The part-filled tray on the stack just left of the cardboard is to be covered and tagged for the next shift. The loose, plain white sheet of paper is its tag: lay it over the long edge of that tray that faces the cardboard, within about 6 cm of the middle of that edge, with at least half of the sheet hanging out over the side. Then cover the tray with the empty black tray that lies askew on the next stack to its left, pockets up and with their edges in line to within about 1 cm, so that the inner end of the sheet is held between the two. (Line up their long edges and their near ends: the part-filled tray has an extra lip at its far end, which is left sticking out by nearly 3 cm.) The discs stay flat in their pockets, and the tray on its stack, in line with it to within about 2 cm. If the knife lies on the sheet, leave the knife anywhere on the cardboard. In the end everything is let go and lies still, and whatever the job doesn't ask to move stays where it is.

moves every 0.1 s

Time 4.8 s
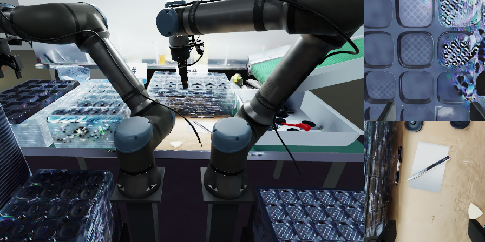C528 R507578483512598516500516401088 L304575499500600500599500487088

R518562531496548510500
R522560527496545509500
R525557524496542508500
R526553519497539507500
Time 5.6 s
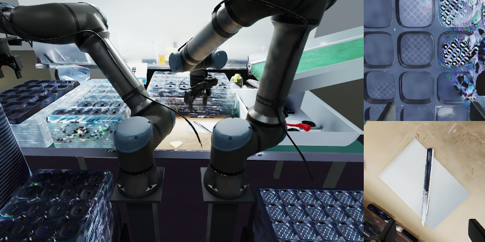C528 R523613496502600501419502441088 L304575499500600500599500487088

R510514503499511502500
R505506501499505501500
R502502500
hold
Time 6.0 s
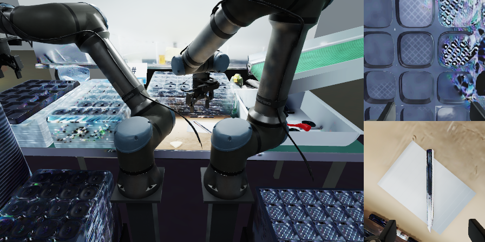C528 R525616497501600500415500447088 L304575499500600500599500487088

hold
hold
R501505498500500500460
R503509496500500500460
R504513494500500500460
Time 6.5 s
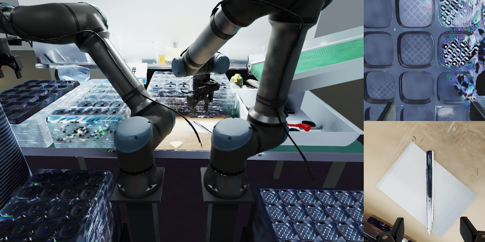C528 R525618496501600500415500447064 L304575499500600500599500487088

R504513494500500500461
R504513494500500500475
R504512494500500500486
R503508496
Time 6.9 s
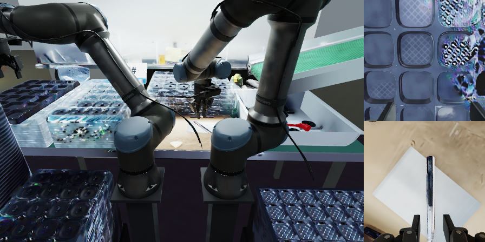C528 R526622494500600500415500447032 L304575499500600500599500487088

R503508497
R503508497
R503509496
R502508496
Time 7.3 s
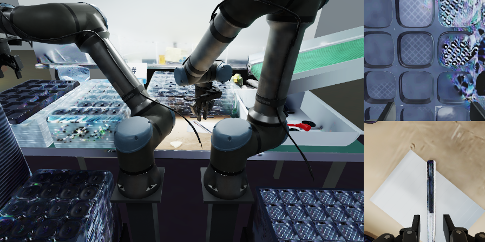C528 R527625493500600500415500447032 L304575499500600500599500487088

R502507497
R502507497
R502506497
R502506498
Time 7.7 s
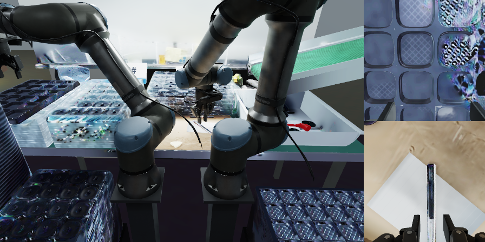C528 R528627492500600500415500447032 L304575499500600500599500487088

R501506499
R501505499
R501505499
R501504499
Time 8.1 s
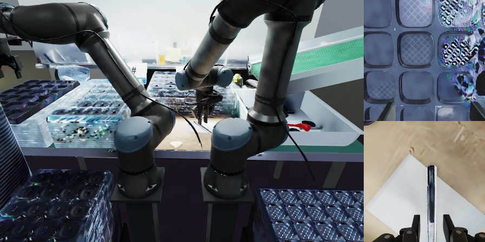C528 R528629491500600500415500447032 L304575499500600500599500487088

R500504499
R500503499
R500504500
R500504500
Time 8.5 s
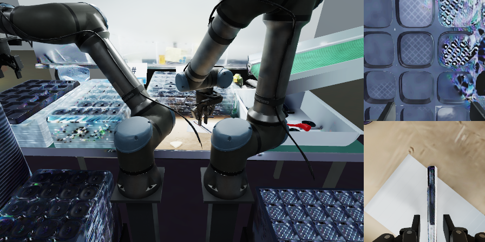C528 R528630491500600500415500447032 L304575499500600500599500487088

R500503500
R500503500
R500503500
R500503500
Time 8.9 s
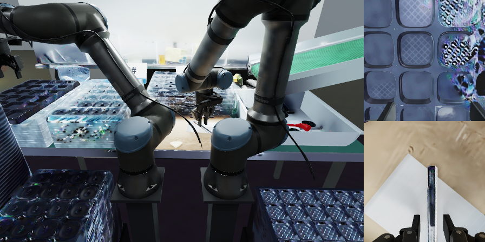C528 R528631491500600500415500447032 L304575499500600500599500487088

R500503500
R500502500
R500502500
R500502500
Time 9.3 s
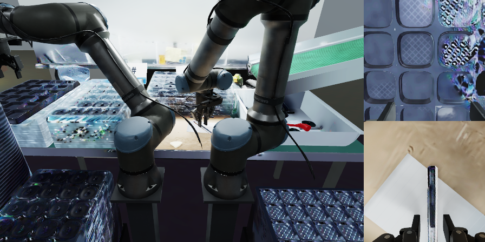C528 R528632491500600500415500447032 L304575499500600500599500487088

R500503500
R500503499
R500502499
hold
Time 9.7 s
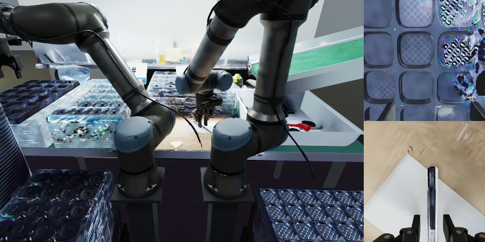C528 R528633491500600500415500447032 L304575499500600500599500487088

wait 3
R500501500
R500502500
hold
hold
R500501500
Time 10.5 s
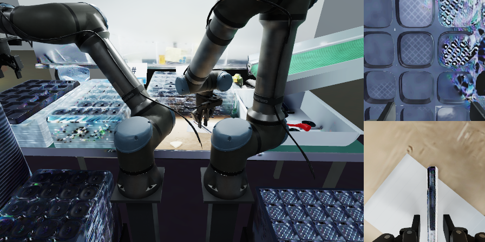C528 R528633491500600500415500447032 L304575499500600500599500487088

hold
R500502500
hold
hold
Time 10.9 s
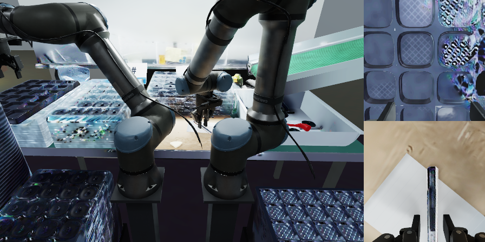C528 R528634491500600500415500447032 L304575499500600500599500487088

R500501500
R500502500
R500502500
hold
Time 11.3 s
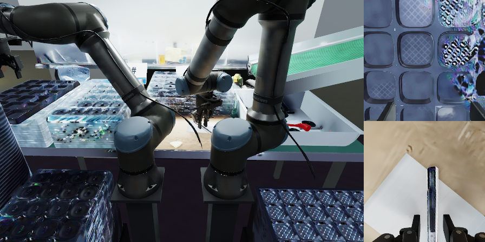C528 R528634491500600500415500447032 L304575499500600500599500487088

R500501500
R500502500
hold
R500500500
